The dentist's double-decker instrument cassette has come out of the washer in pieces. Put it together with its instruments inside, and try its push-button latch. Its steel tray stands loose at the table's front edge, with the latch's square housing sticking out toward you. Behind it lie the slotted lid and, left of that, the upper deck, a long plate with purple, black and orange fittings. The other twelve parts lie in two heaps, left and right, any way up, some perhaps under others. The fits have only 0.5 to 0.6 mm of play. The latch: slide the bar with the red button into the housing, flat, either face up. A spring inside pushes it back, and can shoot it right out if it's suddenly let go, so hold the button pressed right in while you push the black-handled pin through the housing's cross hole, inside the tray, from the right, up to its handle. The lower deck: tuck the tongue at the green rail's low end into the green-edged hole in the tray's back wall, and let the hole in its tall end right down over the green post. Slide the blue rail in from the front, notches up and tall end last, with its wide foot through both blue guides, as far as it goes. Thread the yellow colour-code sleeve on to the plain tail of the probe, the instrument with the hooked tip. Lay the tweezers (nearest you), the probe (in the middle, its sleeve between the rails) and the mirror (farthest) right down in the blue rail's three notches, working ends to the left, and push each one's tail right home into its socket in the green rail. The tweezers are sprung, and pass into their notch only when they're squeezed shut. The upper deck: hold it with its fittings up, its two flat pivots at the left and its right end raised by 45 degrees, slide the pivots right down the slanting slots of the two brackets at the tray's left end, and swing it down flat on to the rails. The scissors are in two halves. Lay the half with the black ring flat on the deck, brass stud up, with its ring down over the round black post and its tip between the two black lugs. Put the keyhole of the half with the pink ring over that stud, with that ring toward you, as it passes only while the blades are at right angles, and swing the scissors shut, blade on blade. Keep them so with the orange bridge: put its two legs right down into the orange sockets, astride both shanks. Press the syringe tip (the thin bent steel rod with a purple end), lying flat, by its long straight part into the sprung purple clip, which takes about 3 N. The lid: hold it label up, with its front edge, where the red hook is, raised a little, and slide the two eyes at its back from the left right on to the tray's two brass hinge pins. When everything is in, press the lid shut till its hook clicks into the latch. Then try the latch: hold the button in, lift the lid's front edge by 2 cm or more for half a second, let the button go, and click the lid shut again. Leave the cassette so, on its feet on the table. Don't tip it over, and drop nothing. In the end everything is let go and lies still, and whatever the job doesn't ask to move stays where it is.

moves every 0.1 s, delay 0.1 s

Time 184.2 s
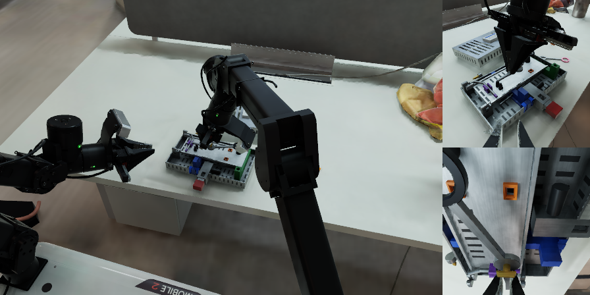C545 R490660414468594510468499405006 L463646398585526546548501412013

R499501505
R499501503
R499500503
R499500504
R499500503
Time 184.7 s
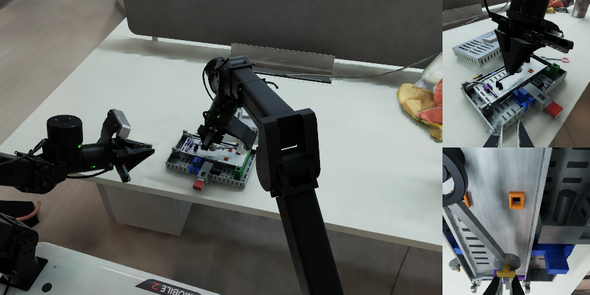C545 R491661415468594511467500406006 L463646398585526546548501412013

hold
hold
hold
hold
R501503500
R501505499
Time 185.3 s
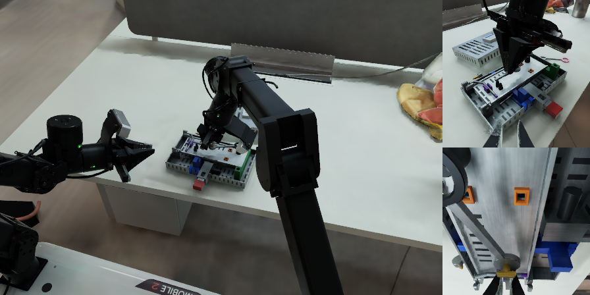C545 R491661416468594512467501406006 L463646398585526546548501412013

R501505500
R501503501
R500502501
R501503501
R501502501
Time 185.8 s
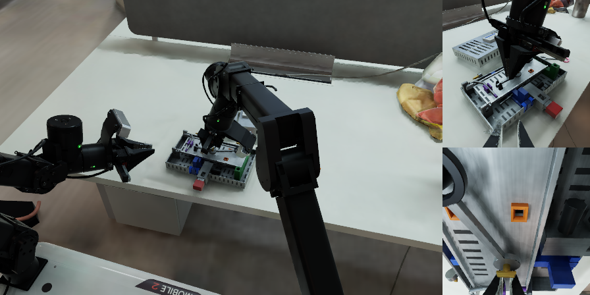C545 R491664415468594511467500406006 L463646398585526546548501412013

R500502501
R500503501
R500503500
hold
hold
